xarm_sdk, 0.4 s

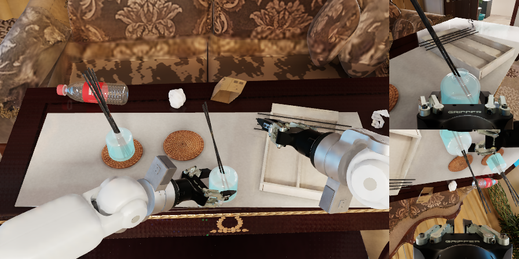R 647 -127 239, 79 48 -38, -34 87 36, 15. L 643 -51 36, 51 -70 -49, -81 -59 0, 68. Camera 8 -3 886, 69 2 -72, 1 -100 -2
right.set_servo_cartesian([647.4, -127.0, 239.2, 136.4, 58.1, 162.8])
right.set_gripper_position(128)
left.set_servo_cartesian([643.2, -51.5, 35.7, -179.7, -60.5, -54.4])
left.set_gripper_position(560)

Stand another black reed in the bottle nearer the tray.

right.set_servo_cartesian([659.7, -175.1, 214.0, 124.7, 46.0, 141.9])
right.set_gripper_position(134)
left.set_servo_cartesian([642.2, -50.7, 32.8, -179.8, -60.1, -54.3])
left.set_gripper_position(478)
